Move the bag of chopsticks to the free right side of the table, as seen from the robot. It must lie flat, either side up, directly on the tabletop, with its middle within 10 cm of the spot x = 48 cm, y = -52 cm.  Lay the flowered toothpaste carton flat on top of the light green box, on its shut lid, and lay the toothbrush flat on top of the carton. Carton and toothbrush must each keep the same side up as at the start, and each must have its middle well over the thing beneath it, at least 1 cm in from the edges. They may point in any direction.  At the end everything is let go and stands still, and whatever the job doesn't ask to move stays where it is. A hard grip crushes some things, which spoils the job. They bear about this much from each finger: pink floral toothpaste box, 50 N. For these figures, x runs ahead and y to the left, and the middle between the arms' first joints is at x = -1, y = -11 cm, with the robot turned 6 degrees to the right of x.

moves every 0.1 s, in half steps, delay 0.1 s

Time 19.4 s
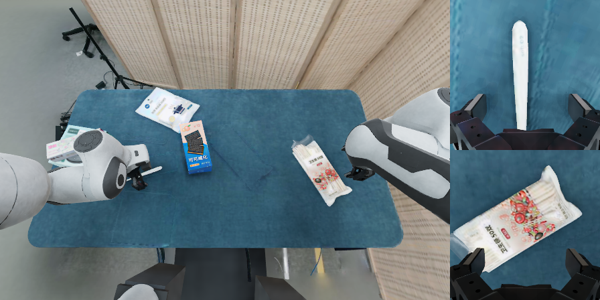C568 R604651298499600500487499401084e569530201 L417689297500600500537500407085e425537229

R499496496 L500496496
R499496496 L500498496
R499496496 L501500493
R499496498 L501500493
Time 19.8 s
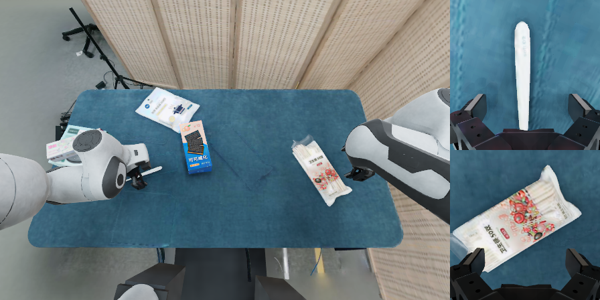C568 R604651298499600499487499401084e569530201 L417689298500600501537501407085e425536229

R499496498 L501500493
L500500496
hold
hold
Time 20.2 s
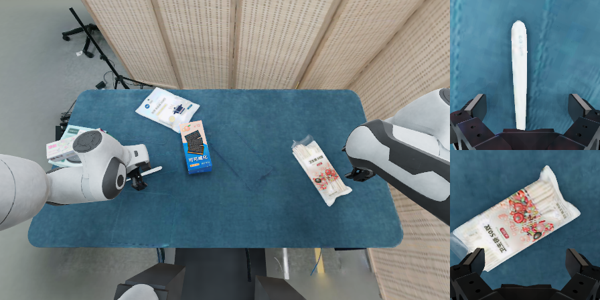C568 R603650298499600500487500401084e568529200 L417689297500600500537500407085e425536229

hold
hold
L500500500498500501460
L500500500498500501460
L500500500498500501460
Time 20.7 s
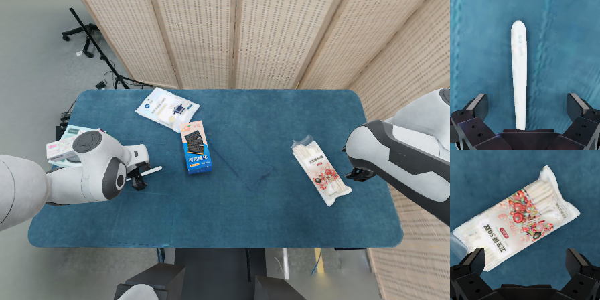C568 R603650297499600500487500401084e568529200 L417689297500600500537500407082e425536228

L500500500500500500460
L500500500500500500460
L500500500500500500460
L500500500500500500474
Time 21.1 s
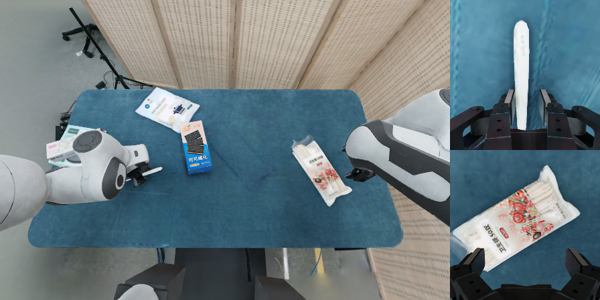C568 R603650297499600500487500401084e568529200 L417689297500600500537500407026e425536228

L500504500500500500487
L500502500500500500487
L500502500500500500487
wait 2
L498478501
L496454501
L480404510
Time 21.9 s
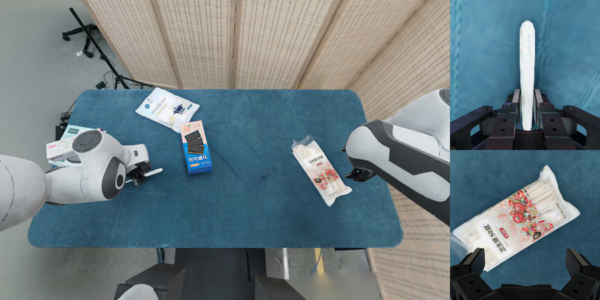C568 R603650297499600500487500401084e568529200 L417688297500600500537500407013e425535227

L462362519
L435330532
L416316542
L390332553
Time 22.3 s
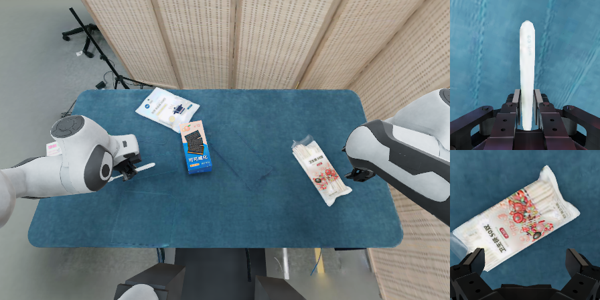C568 R603650297499600500487500401084e568529200 L412672299498600499538500407013e426530217

L374358563502502495490
L359404573501502493490
L351442585501502491490
L359480589501504491490
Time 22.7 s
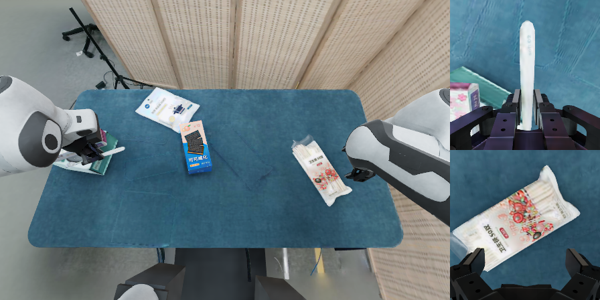C568 R603650297499600500487500401084e568529200 L392648305496600500539502408013e425527208

L368508591498504490490
L390532587498504490490
L406542583498504490490
L431552570501506491490
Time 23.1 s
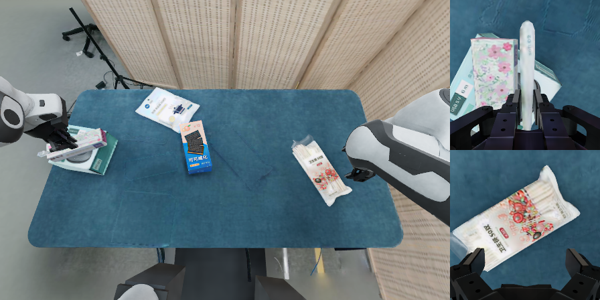C568 R603650297499600500487500401084e568529200 L371645314496600500539501408013e419531216

L450558559501506491490
L475554545503504490490
L488546535503504492490
L497538529505504491490
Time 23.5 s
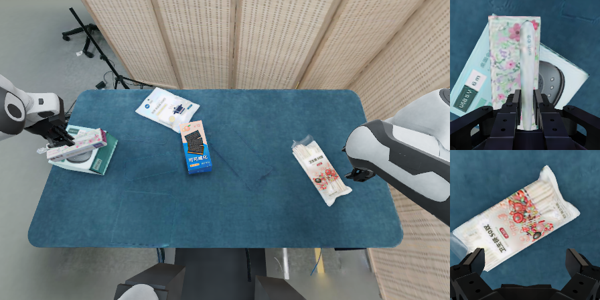C568 R603650297499600500487500401084e568529200 L364653318497600497539499408013e415536225

L498532529506504493490
L498524529509504494490
L498516529509504494490
L498512529509504494490
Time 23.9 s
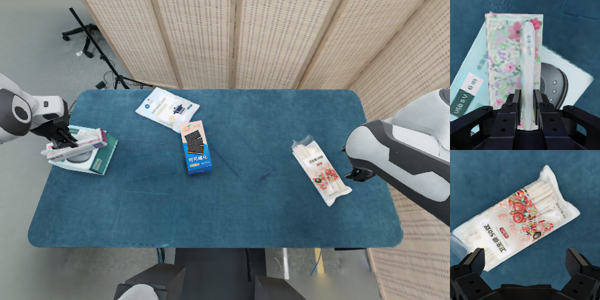C568 R603650297499600500487500401084e568529200 L363656318498600496539498408013e414538227

L500510526509504494490
L500510526509504494490
L500510526509504494490
L498510522505504496490
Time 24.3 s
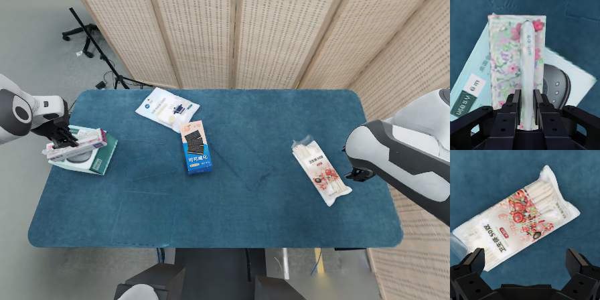C568 R603650297499600500487500401084e568529200 L364656320498600498538499408013e413538228

L496510517
L496506510
L498502505
hold
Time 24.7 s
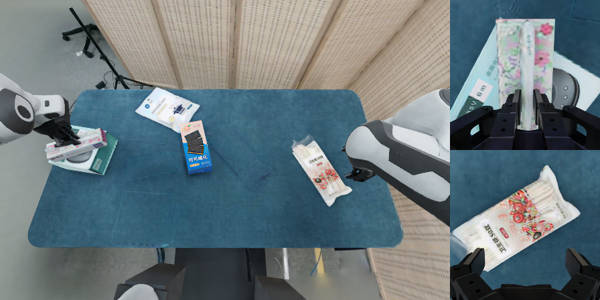C568 R603650297499600500487500401084e568529200 L363658322500600500537500407013e413539229

hold
L501498497
L501498497
L501498497
L501498497
L501498497
L501498497
L501498497
L501498497
L501498497
L501498497
L501498497
L501498497
L503498497
L503498497499500498530
L503498497499500498530
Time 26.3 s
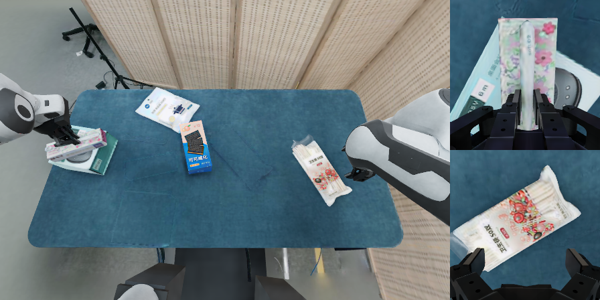C568 R603651298500600500487500401084e568529200 L363658322500600500537500407013e413539229

L503498497499500498530
L503498497499500498519
L501478497499500498508
L501460497
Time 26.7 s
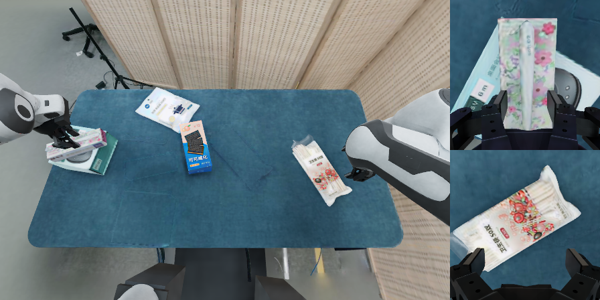C568 R603651298500600500487500401084e568529200 L363658322500600500537500407042e413539229

L499430498
L500408500
L500394500503500501520
L500388500501500502520
